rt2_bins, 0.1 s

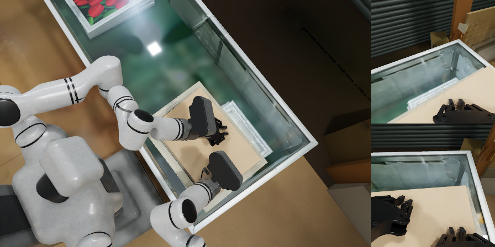R 391 -195 63, 56 2 -83, 4 -100 0, 15. L 448 -89 69, 64 -27 -72, -42 -91 -3, 15. Camera 254 -167 919, 12 19 -97, 83 -55 0

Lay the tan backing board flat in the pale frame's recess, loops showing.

0 128 127 128 127 128 128 255 128 128 128 128 128 128 255
